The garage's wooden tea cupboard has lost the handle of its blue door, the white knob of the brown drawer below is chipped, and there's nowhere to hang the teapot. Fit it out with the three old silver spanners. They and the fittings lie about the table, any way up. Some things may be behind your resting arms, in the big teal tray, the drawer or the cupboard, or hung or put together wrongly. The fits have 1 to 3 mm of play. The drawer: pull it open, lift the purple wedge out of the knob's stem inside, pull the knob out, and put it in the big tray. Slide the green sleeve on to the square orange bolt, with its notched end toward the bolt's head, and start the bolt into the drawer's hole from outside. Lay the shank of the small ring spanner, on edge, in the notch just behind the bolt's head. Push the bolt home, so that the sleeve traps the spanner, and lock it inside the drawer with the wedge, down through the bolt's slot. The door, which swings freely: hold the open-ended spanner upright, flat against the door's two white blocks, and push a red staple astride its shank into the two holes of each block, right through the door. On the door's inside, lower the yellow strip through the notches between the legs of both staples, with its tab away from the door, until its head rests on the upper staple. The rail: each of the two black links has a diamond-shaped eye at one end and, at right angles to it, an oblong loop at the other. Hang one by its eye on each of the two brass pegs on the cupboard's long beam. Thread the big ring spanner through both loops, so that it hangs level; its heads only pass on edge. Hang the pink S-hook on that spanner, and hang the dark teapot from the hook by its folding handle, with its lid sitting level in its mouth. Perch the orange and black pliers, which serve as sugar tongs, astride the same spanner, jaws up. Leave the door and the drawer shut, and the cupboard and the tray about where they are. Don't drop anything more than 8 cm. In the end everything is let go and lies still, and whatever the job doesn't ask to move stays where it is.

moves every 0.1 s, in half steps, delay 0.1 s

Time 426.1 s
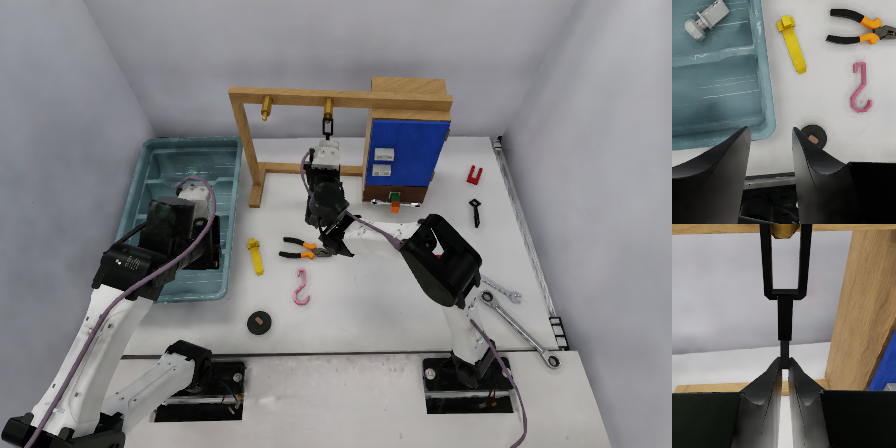C558 R494673408508483598600501492006 L434680343506574567600497494035

R501476488
R501476488
R501476488
R501476488
R500476490
R498480494
R496492496
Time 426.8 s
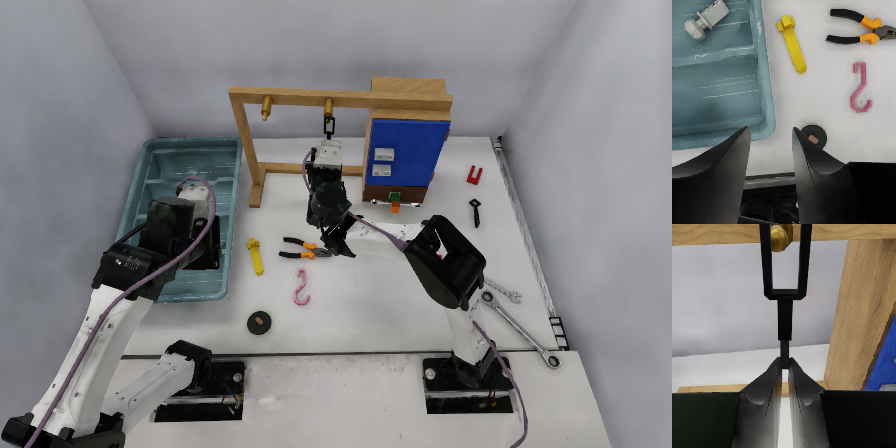C558 R495671407508482598600502492006 L434680343506574567600497494035

R494502498
R494504500
R492504500
R492502500
R493502486 L516498501508510510500
R493504474 L534498502517518519500
R492504450498498500495 L550498506523526529500
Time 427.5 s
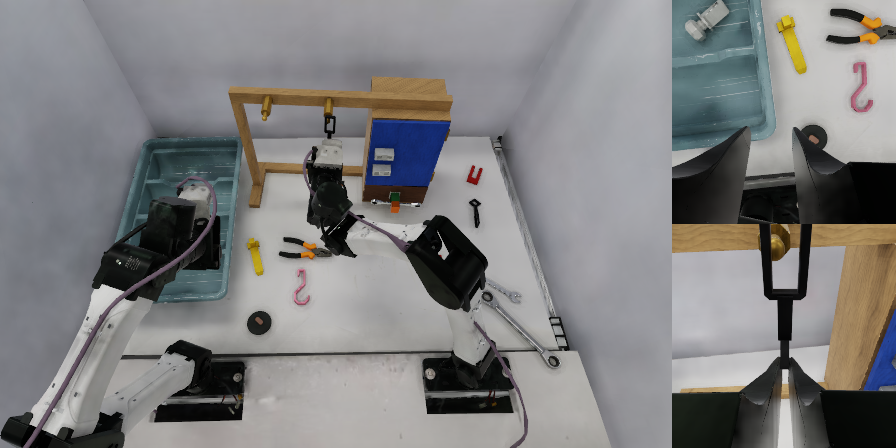C558 R495670406507482598600502493006 L435680343507573568600499491035

R495498436 L549504510526524535500
R507498432490494498495 L539510512528518537500
R519500433484488495495 L535508514530516539500
R531510442471482489495 L533504517532514539500
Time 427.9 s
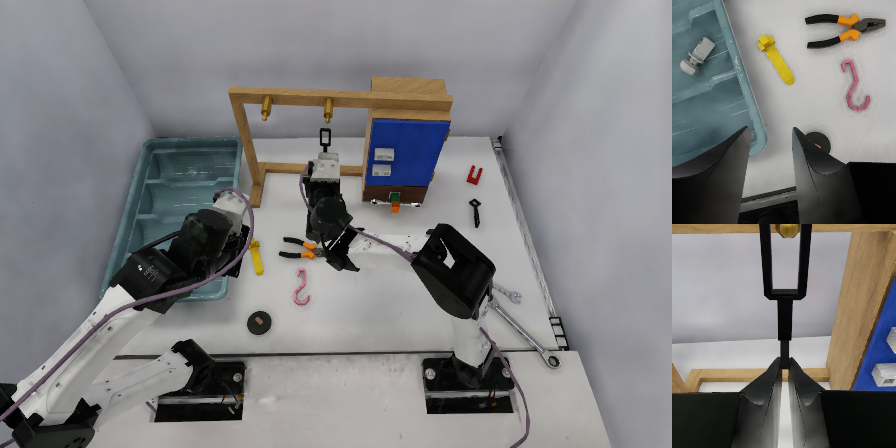C558 R493671396503485599600500497006 L446679343511566575595515473035

R534520450463476488495 L535504518532516541500
R524538453455470482495 L535504520532516541500
R518560455449466476495 L537506518532518543500
R518576455445464473495 L537504516534518540500
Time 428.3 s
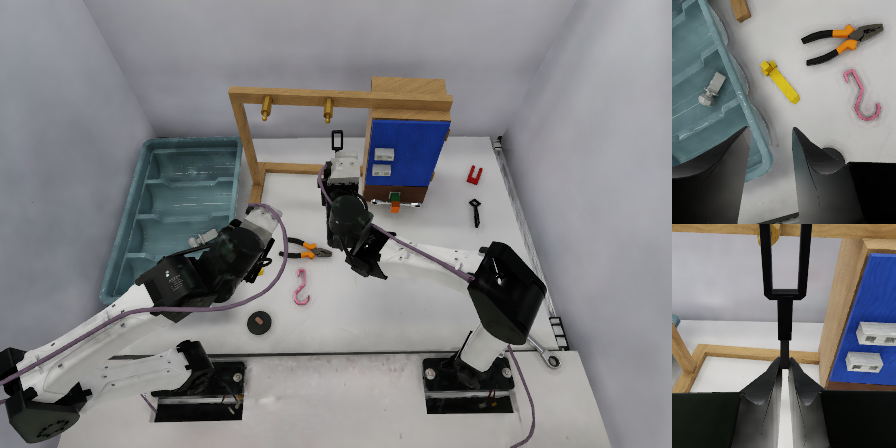C558 R500665387493496600600498507006 L455679344512556582587534464035

R522586455443464471495 L539502516534520540500
R528586455443466471495 L541502516534520540500
R530582451443466473495 L543500516534520540500
R530574449443466475495 L545500516534522540500
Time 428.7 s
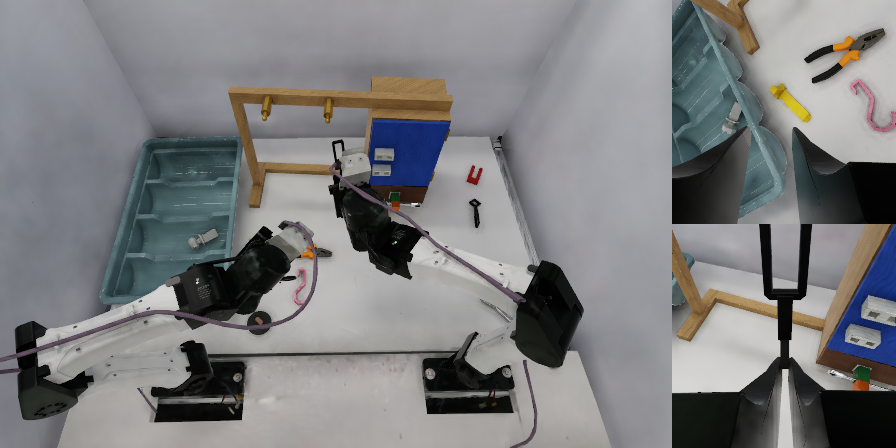C558 R504669380476518595596491526006 L463680345514547587573555459035

R530562447445466477495 L545496514534522538500
R530546447447468480495 L547496514534522538500
R527532445449468482495 L549496512534524538500
R527526443451468482495 L551498510534524540500
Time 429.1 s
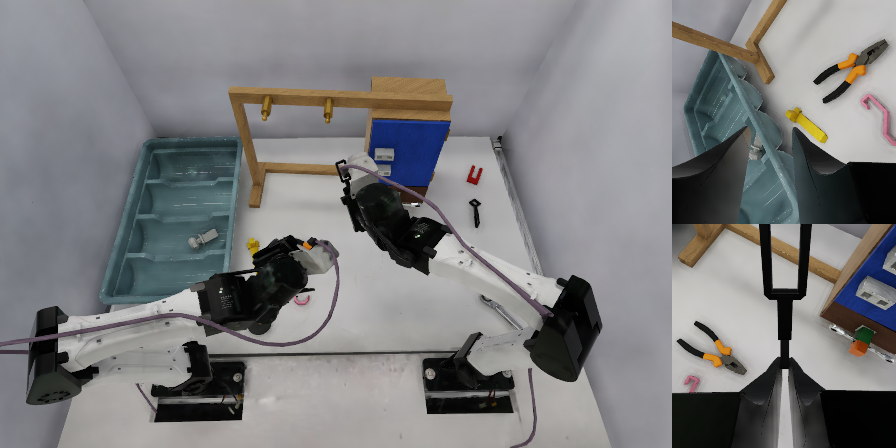C558 R509677372465544583589488544006 L472679346520537591555572459035

R527526443451468482495 L549498510534526540500
R531528440451466480495 L551496510534526538500
R533528440451466478495 L552496510534526538500
R535526440451464478495 L554496507534528538500
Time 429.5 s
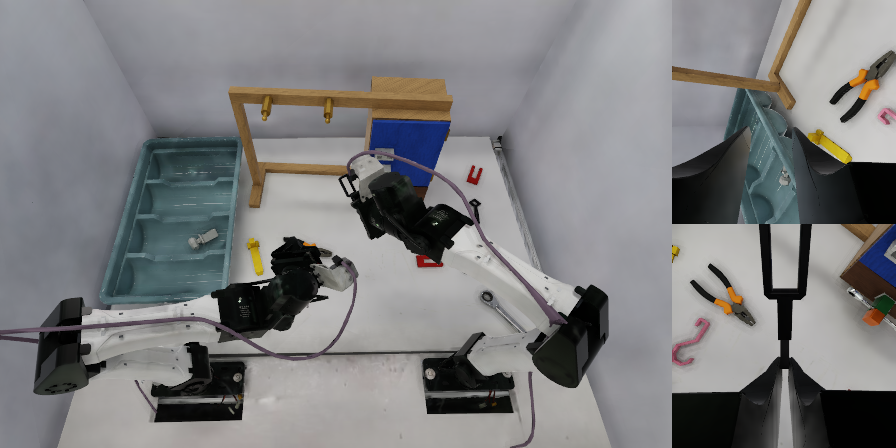C558 R514680364458563566581493558006 L480679347527528592535586464035

R533524438451464478495 L556496505534528538500
R533528438449464478495 L558498503532530537495
R533536438447464476495 L562496503532534537495
R535540436447462476495 L564498501530536537500
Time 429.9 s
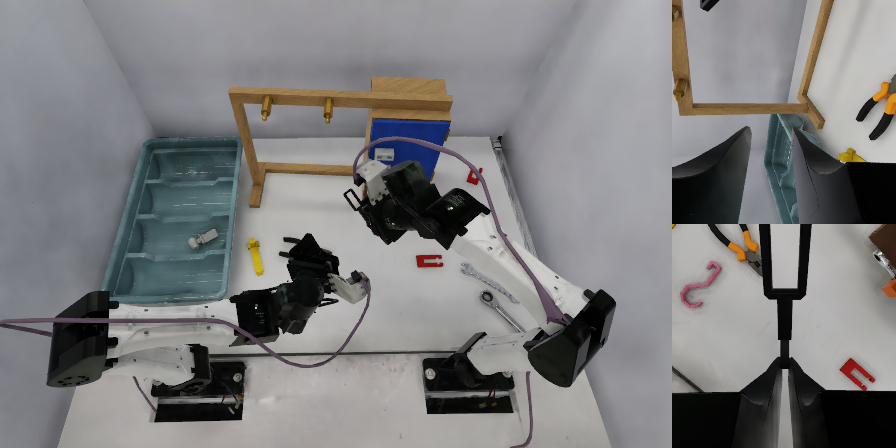C558 R520681356456577546571500570006 L489679349534520592514596474033

R535538436447464476495 L564500499530536537500
R526528451459472484495 L548502498521528527500
R515518467471482489495 L546504498521526525500
R507512482482490495495 L540504496519524523500
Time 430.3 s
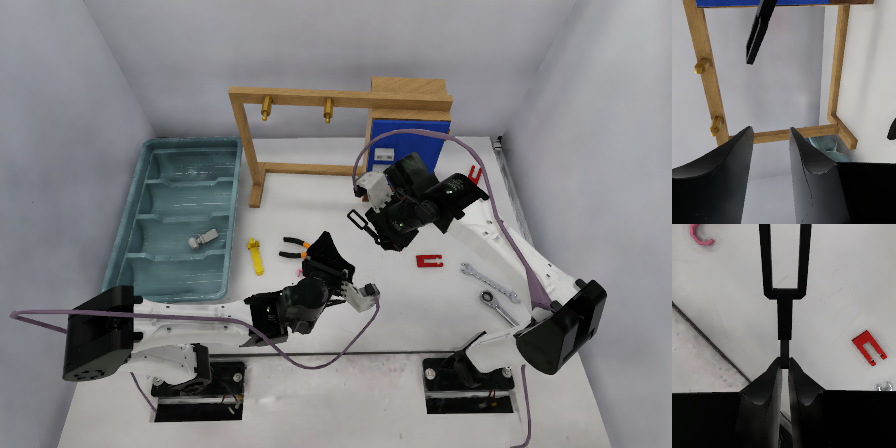C558 R524684349458588523561508579006 L497678349543515589495599486031

R502506492488494497495 L540508496517524523500
R498504500490496496495 L530512497513520519500
R498504502490498498495 L524512495511518516500
R498504504492500498495 L522512497509516514500
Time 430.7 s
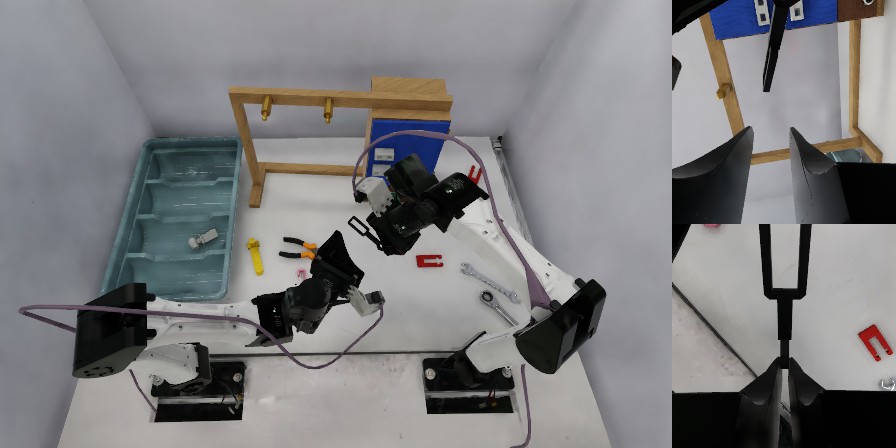C558 R525685347459589519558510581006 L502677349550512586485599495031

R496506504492500498495 L522514497509516516500
R498506506492500498495 L522518499509516516500
R498506506492500498495 L520516499509516516500
R498506506492500498495 L518512501509514514500
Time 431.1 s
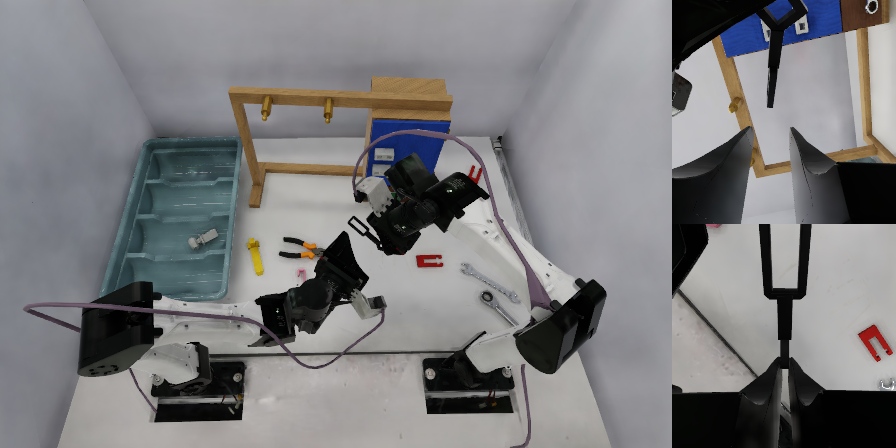C558 R525685347458589519558510581006 L505677349554512583478598500031

R498506504492500498495 L512512501506510510500
R498506504492500498495 L506512502502508506500
R498506504492500498495 L502512500500506502500
R496504504494500498495 L500510500
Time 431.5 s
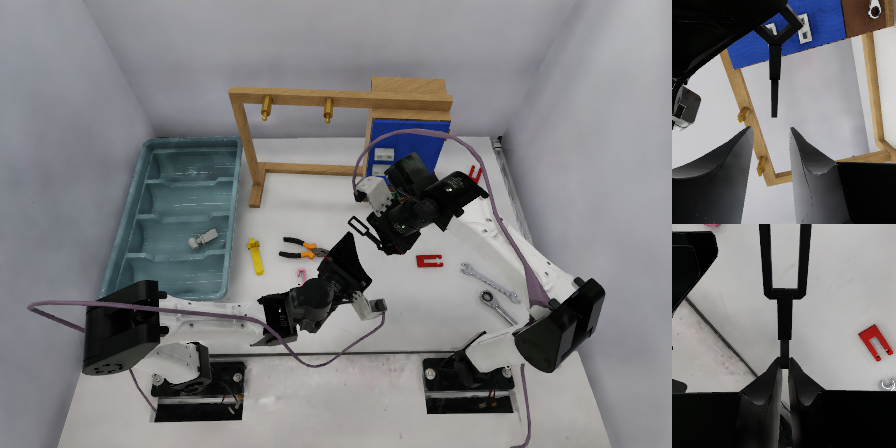C558 R525685347458589518558510581006 L507677349557512581474596504031

R496504504494500498495 L498510500
R496504504494500498495 L498512502
R498504504494500498495 L498512502
R498504504494500498495 L498510502
R498504504494500498495 L496512502
R498504504 L496512502
R496504504 L496512502
R498504504 L496512502
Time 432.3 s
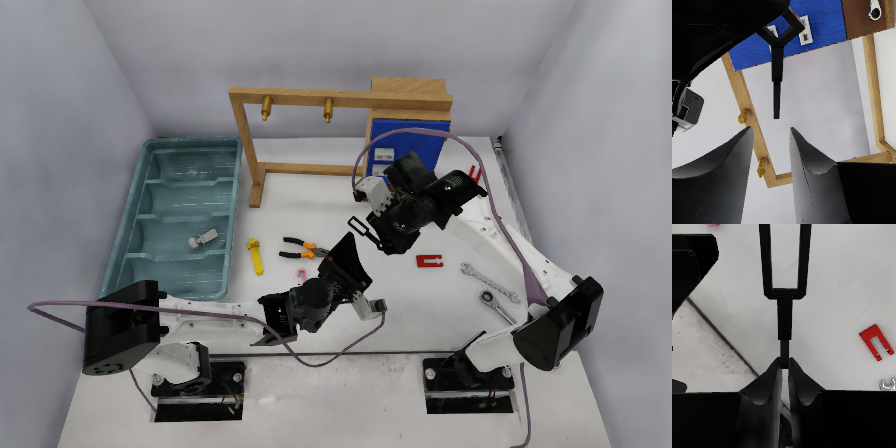C558 R525685347459590517558511581006 L508677349557512581474597504031

R498502500 L496512500
L496512500
L498510498
L498506500
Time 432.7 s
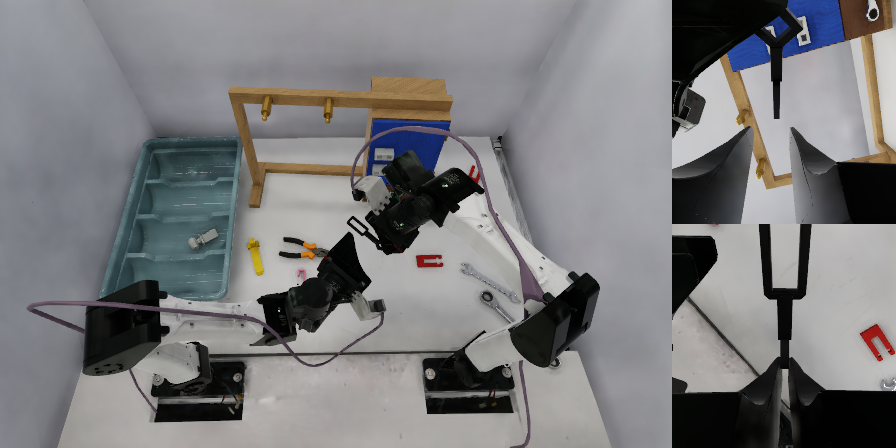C558 R525685347459590516558512581006 L507678349558512581474596504031

L498504500
L498506500
L498506500
L498506500
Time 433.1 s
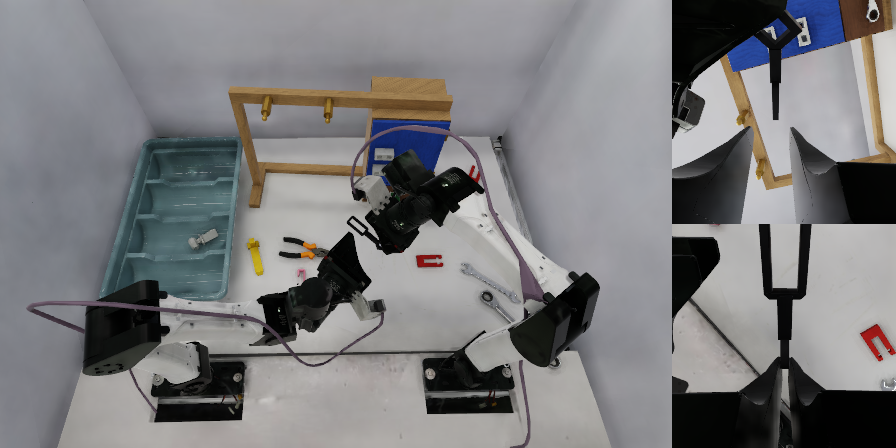C558 R525685347459590516558512581006 L508678349558512581474597504031

L498506500
L498506498
L498506498
L498504500
hold
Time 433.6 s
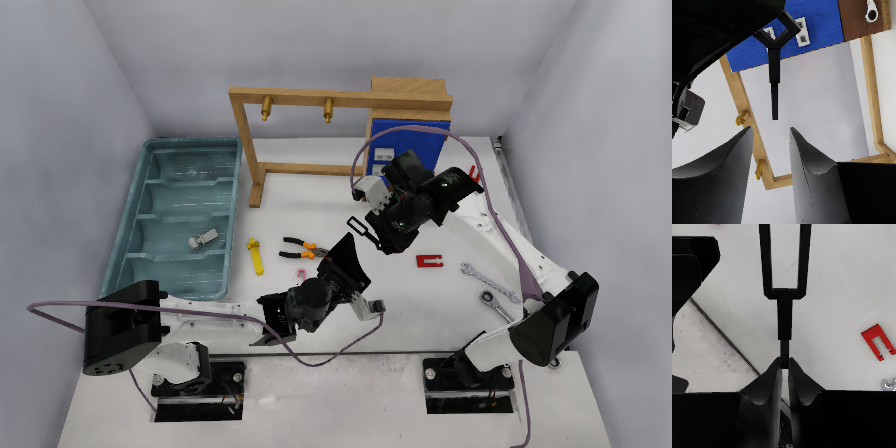C558 R525685347459590515558512581006 L507678349558512580474596504031

hold
L504504506500500500495
L509504514500498500495
R500500500 L511506518
R500502500 L513504517
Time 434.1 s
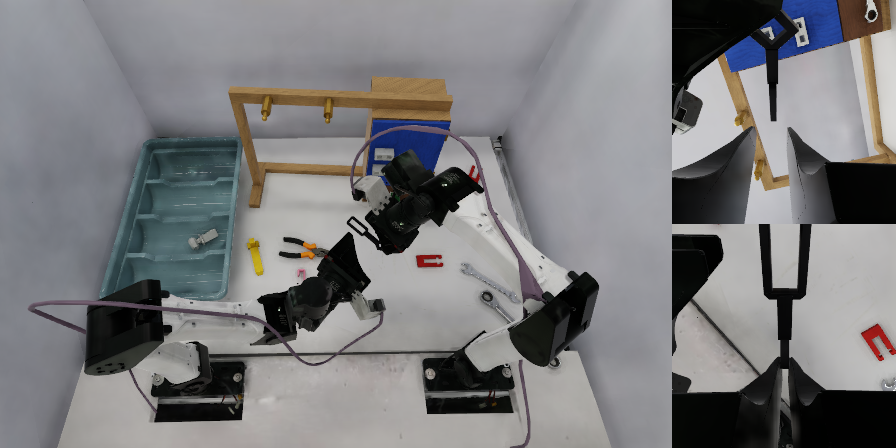C558 R525685347459590515558512581006 L508679350558513581474596504026

R498502498 L517492515
L519484515
L521480517
L519476513502500494500
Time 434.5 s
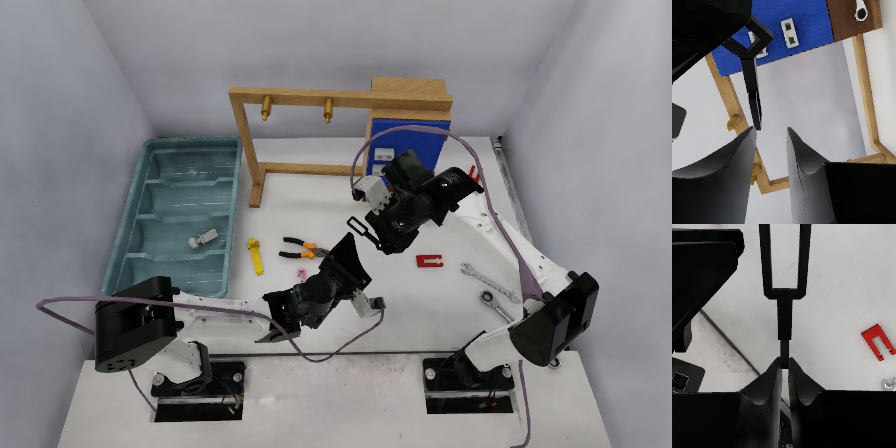C558 R525685347459590515558512581006 L508683352557515581471596503026

L516476509502500494500
L514474503502502494500
L512478503
L510480504
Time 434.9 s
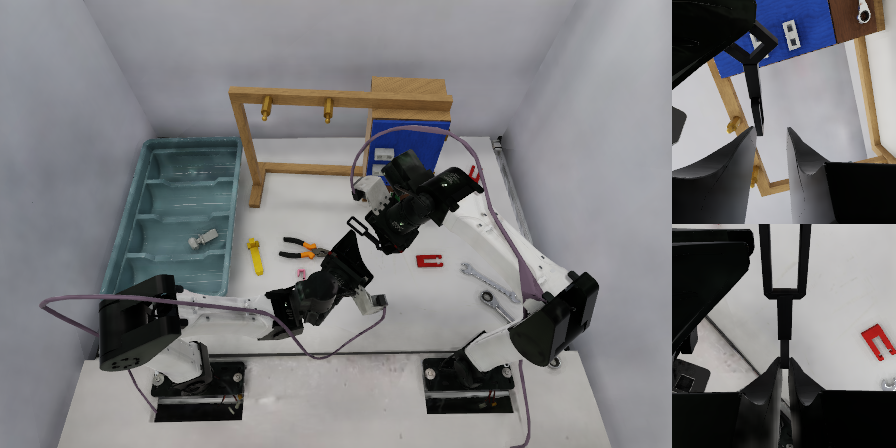C558 R525685347459590515558512581006 L509682353557514581472596503026

L510480504
L510480502
L510480502
L510480502
L510480502
L508480502
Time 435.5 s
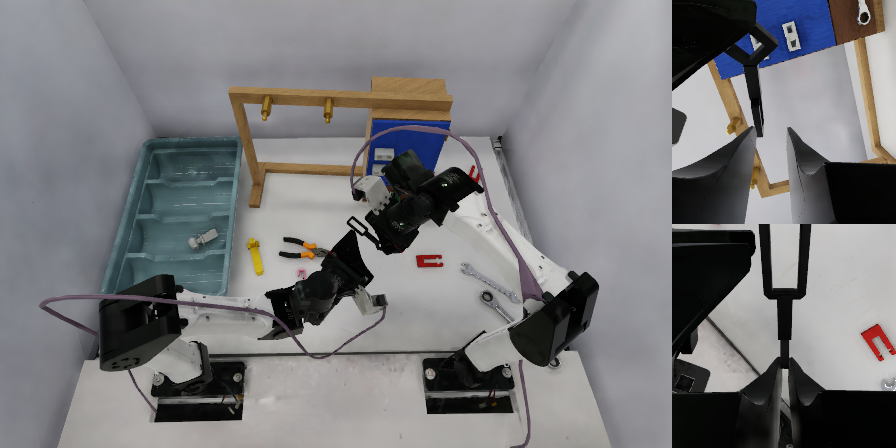C558 R525685347459590516558512581006 L509682353557514581472596503026

L508482502
L506490502
L504494500
L504494500
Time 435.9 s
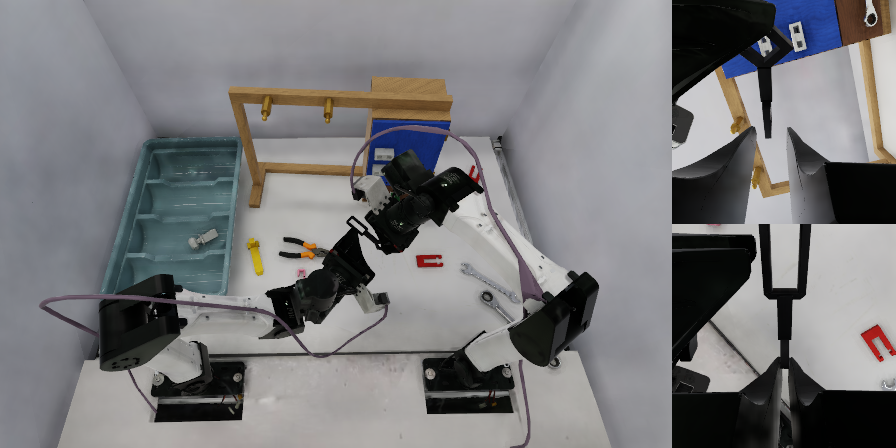C558 R525685347459590516558512580006 L510680353558513581473596503026

L504494500
L504494500
L504494500
L502496500
hold
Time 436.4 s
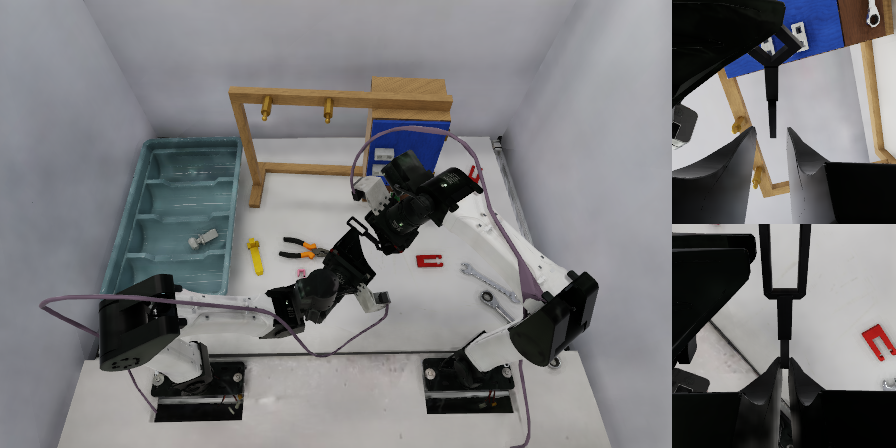C558 R525686347459590515558512580006 L510679354558512581474597504026

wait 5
L506506508
L511506514
L513506517
L511504520
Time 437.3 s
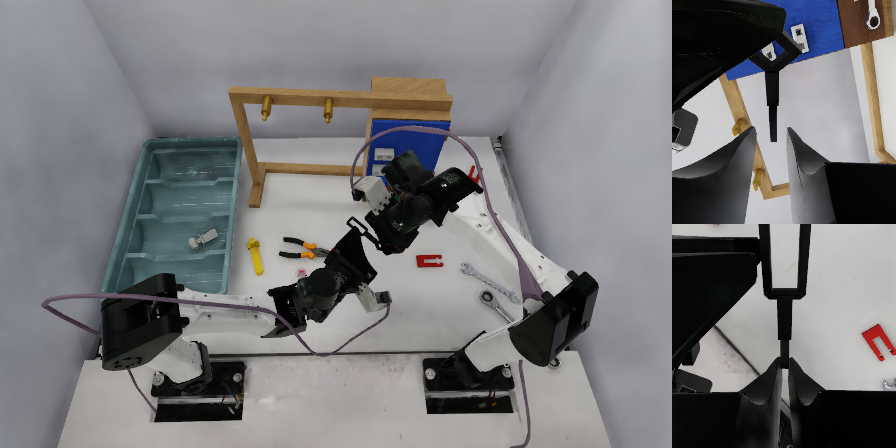C558 R525686347459590515558512580006 L511680354558513581474596503026

L509500518
L511498518
L511498518
L511498516
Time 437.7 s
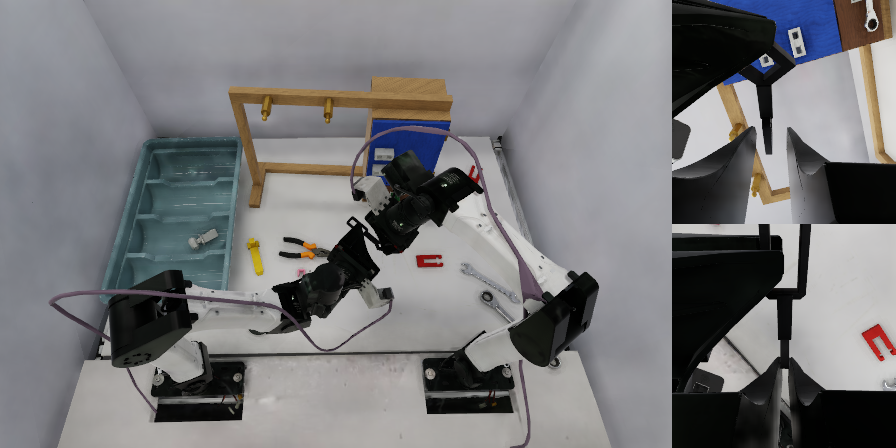C558 R525686347459590516558512580006 L513681357558514581473596503026

L507496512
L504494508
L502492506
L502490504
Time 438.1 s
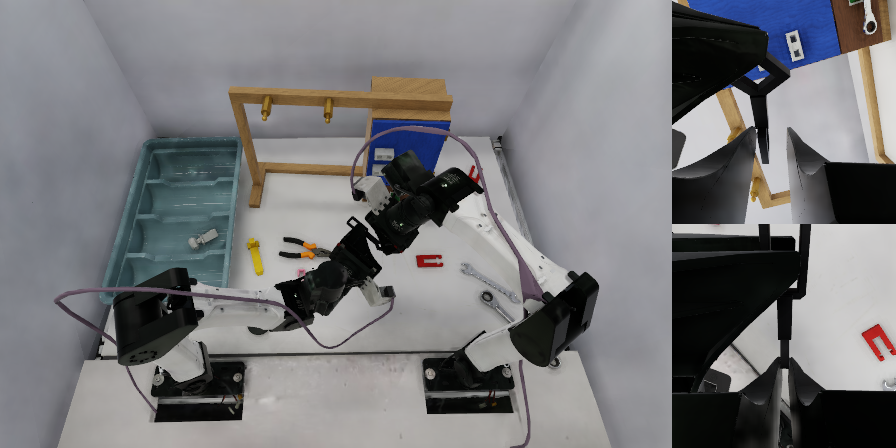C558 R525686347459590516558512580006 L514682358558515580472596503026

L500490504
L500492504
L500492504
L500492504
L500492504
L500492504
L500492504
L500492504
L500494504
L500496502
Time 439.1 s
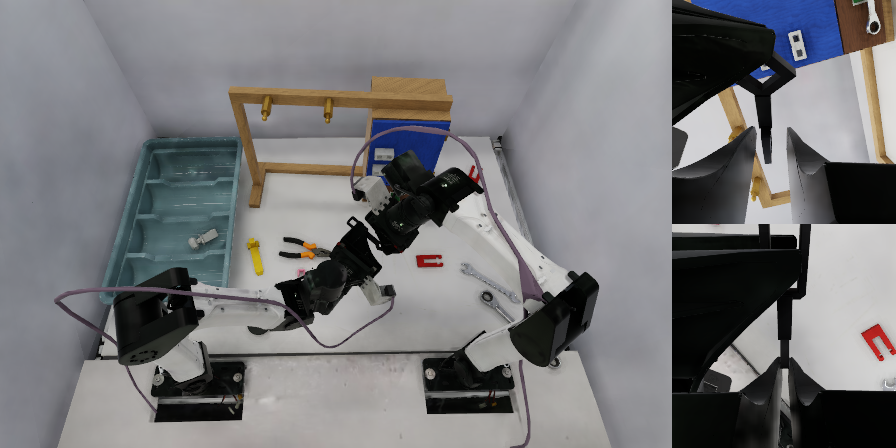C558 R525686347459590516558512580006 L514681358558513581473596503026

hold
hold
hold
L502500500500500500473
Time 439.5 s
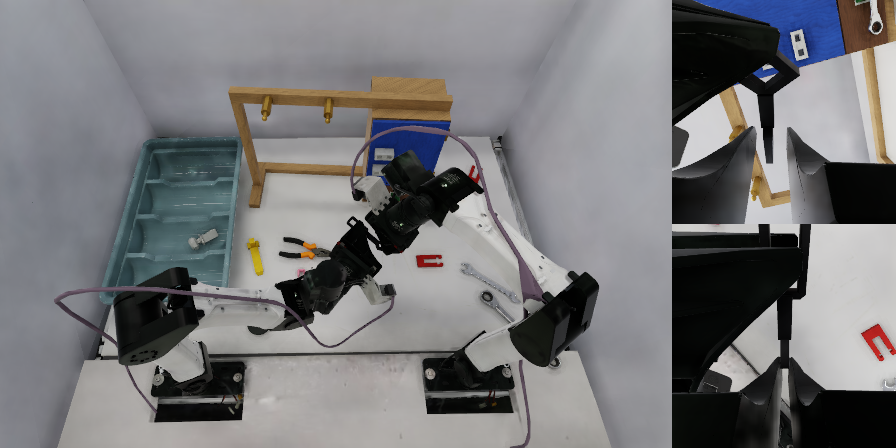C558 R525686347459590516558512580006 L514681358558513581474596503026

L500500500500500500473
L500500500500500500483
L500498500500500498495
L500498500500500498495
